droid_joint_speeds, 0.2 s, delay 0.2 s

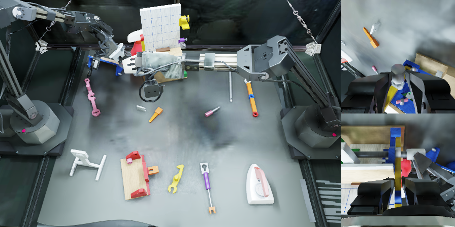R joints -8 44 -37 -44 71 -99, 222 111 140, 68 15 -72, -22 97 -1, 10. L joints 58 13 29 -52 59 -113, 219 148 89, -34 -60 -73, 82 19 -54, 19. Camera -428 0 810, 54 2 -84, 2 -100 -1

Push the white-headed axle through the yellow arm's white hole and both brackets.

[0.00, 0.00, 0.00, 0.00, 0.00, 0.00, 1.00, -0.16, -0.20, 0.13, 0.16, -0.36, -0.06, 1.00]
